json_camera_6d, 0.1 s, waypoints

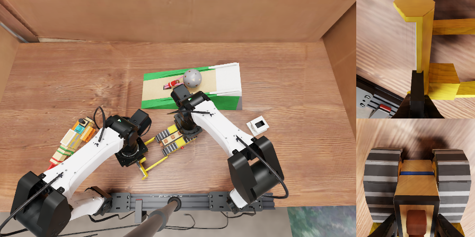R 22 50 799, -16 40 90, 51 82 -27, 31. L -160 158 754, 2 55 84, 82 -48 30, 8. Camera 850, 0 -33 -95
{"right": {"position": [0.022, 0.050, 0.799], "rotation": [0.848, -0.416, 0.330, 0.506, 0.819, -0.269], "gripper": 0.031}, "left": {"position": [-0.160, 0.158, 0.754], "rotation": [-0.568, -0.685, 0.457, 0.823, -0.484, 0.298], "gripper": 0.008}}

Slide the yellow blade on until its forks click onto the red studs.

{"right": {"position": [0.010, 0.060, 0.797], "rotation": [0.830, -0.393, 0.396, 0.516, 0.811, -0.275], "gripper": 0.000}, "left": {"position": [-0.134, 0.140, 0.758], "rotation": [-0.527, -0.710, 0.467, 0.846, -0.489, 0.212], "gripper": 0.000}}
